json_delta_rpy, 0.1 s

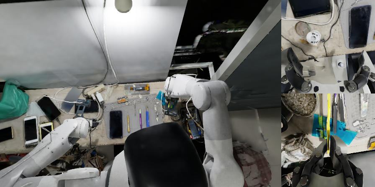R 427 -161 55, 0 0 -100, 31 95 0, 3. L 314 298 152, 34 -5 -94, -14 -99 0, 126. Camera 33 38 1364, 32 -2 -95, -8 -100 -1

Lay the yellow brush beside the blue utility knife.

{"right": {"position": {"x": -4.7, "y": 8.7, "z": 1.4}, "rotation": {"roll": -0.2, "pitch": -0.1, "yaw": 1.1}, "grip": 0.00}, "left": {"grip": 1.00}}
